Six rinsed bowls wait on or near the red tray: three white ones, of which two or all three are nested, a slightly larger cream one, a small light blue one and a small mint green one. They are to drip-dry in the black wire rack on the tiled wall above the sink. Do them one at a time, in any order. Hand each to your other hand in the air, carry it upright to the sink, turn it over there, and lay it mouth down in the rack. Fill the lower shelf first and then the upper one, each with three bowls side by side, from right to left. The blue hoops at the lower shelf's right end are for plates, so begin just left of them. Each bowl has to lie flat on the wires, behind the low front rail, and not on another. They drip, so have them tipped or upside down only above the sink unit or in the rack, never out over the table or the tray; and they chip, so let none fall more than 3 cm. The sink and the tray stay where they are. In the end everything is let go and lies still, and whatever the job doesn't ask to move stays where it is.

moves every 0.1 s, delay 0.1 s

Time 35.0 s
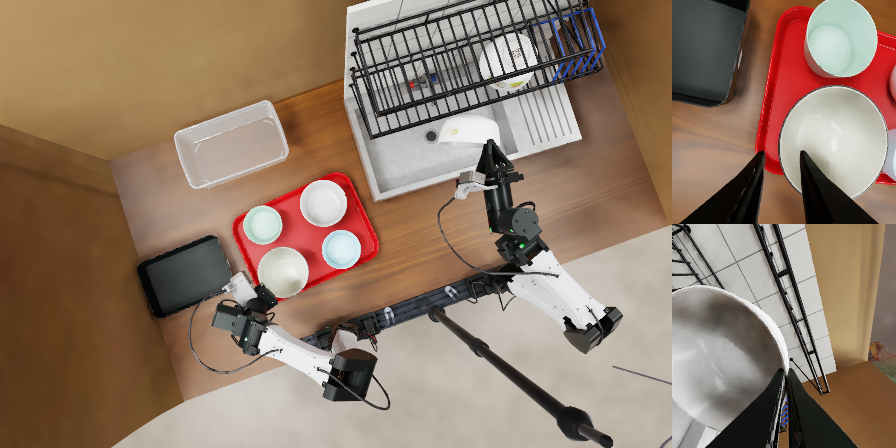C586 R590722311481482596536407490005 L446795220488590542582485556031

R495505529534484469495 L503511502501502496500
R482519543525484472495 L503509502501501497500
R473534550515486475495 L502505501
R470534549507489483495 L501502500
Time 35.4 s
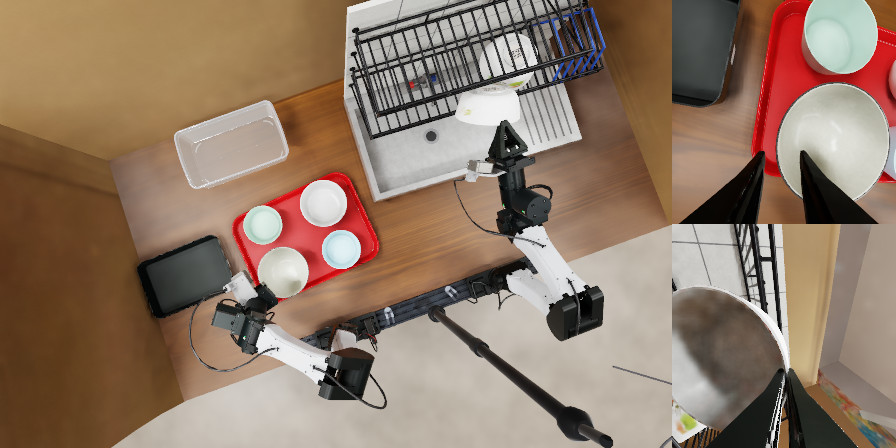C586 R591725325465459584517409463005 L447798221491590543582482554031

R475518545506492490495
R482500538507496495495
R488493535507499498495
R490496534505500499495
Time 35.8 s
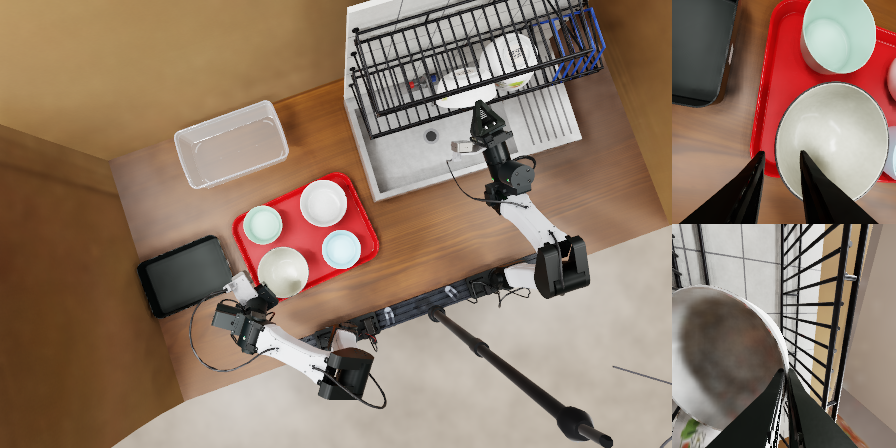C586 R584733339455461580513408462005 L447798221492590543582482554031

R492497535504501499495
R493498531503501499495
R495499527503501499495
R498499518
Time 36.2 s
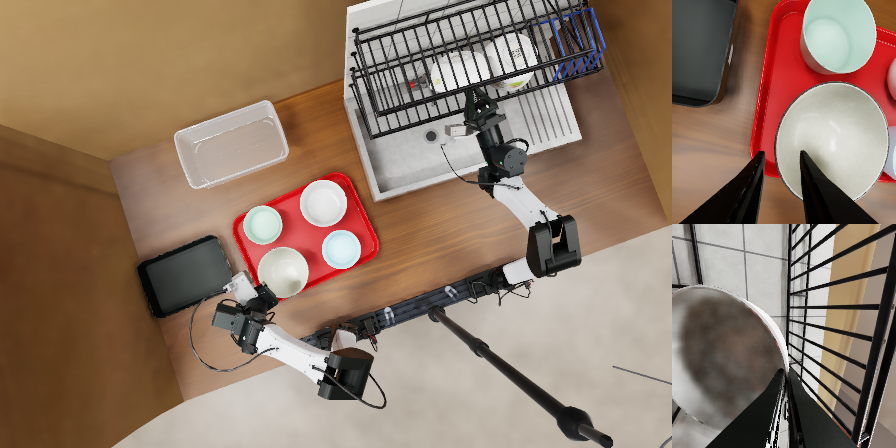C586 R580734348455459579514409461005 L447798221492590543582482554031

R500499511
R502499507
R502499507
R502499507
R502499507
